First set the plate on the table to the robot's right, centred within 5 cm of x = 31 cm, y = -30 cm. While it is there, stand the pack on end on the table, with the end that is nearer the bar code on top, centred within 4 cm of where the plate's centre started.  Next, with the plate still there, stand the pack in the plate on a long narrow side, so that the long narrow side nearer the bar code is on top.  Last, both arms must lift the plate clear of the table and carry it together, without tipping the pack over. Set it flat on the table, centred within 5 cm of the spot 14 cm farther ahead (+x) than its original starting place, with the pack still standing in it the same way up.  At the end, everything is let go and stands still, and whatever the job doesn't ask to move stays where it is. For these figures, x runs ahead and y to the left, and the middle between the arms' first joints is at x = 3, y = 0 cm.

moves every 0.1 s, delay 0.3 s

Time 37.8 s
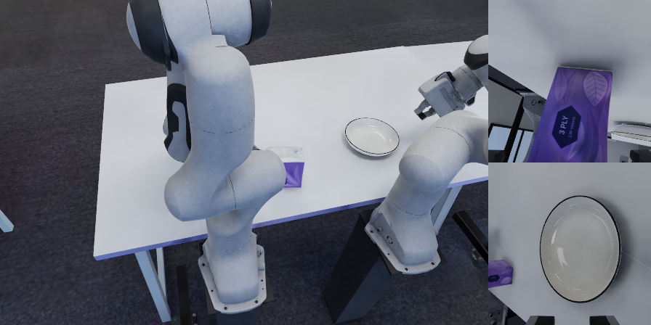C548 R643674456433573486571568519022e675589353 L516686417591537482512518598077e488559378

R522512502496509492500 L494498507506494491500
R519512501496508492500 L494499506506495491500
R515511500496507493500 L493499506505495492500
R509511498496505494500e496493504 L493499506504496494500
R506511497496504494500e496493504 L493499506503497494500
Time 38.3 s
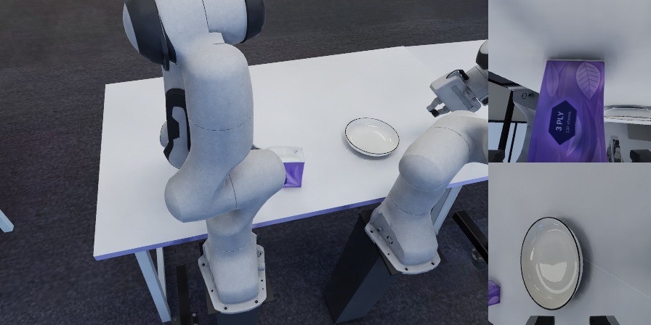C548 R654674460435576496576565510022e674588353 L516686416595530491507508599077e486560380

R504510498496504495500 L493498507502497495500
R504509499497504495500 L494498507502497495500
R504509499497503496500 L493498507502497495500
R504509499497503496500 L493498506503497495500
R503509499496503496500 L493498506503497495500
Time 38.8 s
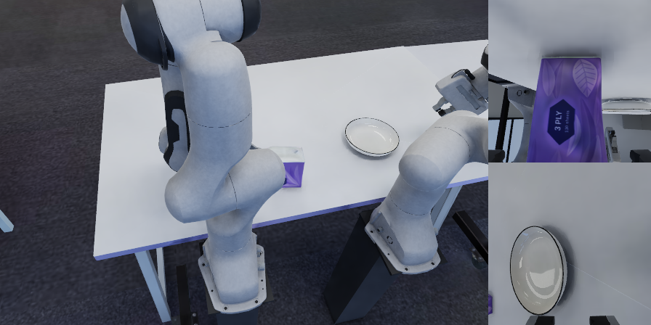C548 R660675462438578500578562505022e674588353 L516686416596526494505503600077e484560381

R500509498496502496500 L493499506502497495500
R497509497496501496500 L493499506501497496500
R495509496496501496500 L493499506500498496500
R495509495496501496500 L493499506500498497500
R495509495496501496500 L493498506501498497500
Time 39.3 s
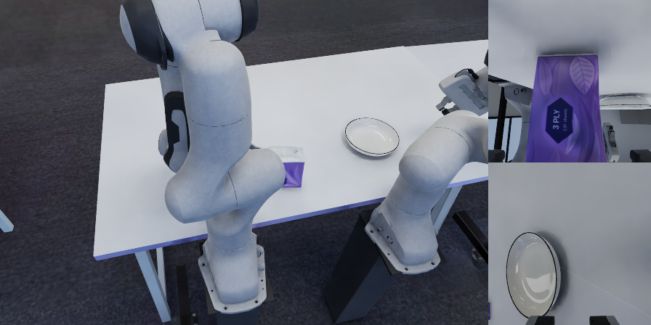C548 R663675463438578502578562503022e674588353 L516686416597524496503501600077e484561382

R495509495496500496500 L493498507501498497500
R495509495496500496500 L493498507501498497500
R494509495496500496500 L493498506500498497500
R495509495496500496500 L493498506500498497500
R495509494496500496500 L493498506500498497500
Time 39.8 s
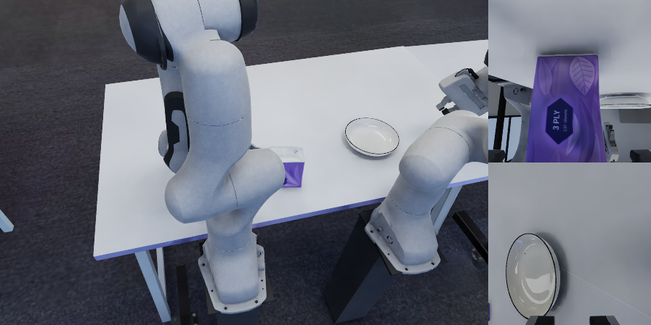C548 R663675463438579502579562502022e675588353 L516686416597523497503500600077e483561383

R495509494496501496500 L493498506500498497500
R495509494496501496500 L493498506500498497500
R495509494496501496500 L493499506
R495509494496500496500 L494500506
R495509494496500496500 L496501504
R494508495497500497500 L498501503
R493507495497500497500 L499501502
R493507495497500497500 L499500502
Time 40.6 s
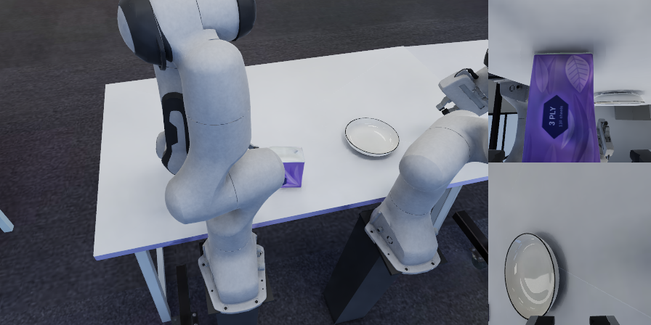C548 R663676463439579502579561502022e675588353 L515686417598521500500500600077e482561383

R493507495497500497500 L499500502
R493507495498500497500 L499500502
R493507495498500497500 L499500502
R493507495498500497500 L499500502
R493507495497500498500 L499500502
R493507495497500498500
R494506495498500498500
R496505496
